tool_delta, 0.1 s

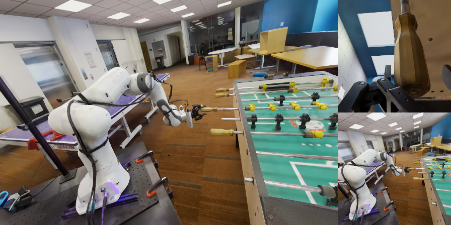R 201 496 1000, 99 -5 16, 4 100 8, 68. Camera 562, -8 42 90, 98 19 0

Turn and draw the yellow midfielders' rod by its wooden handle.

R516490495474502455501
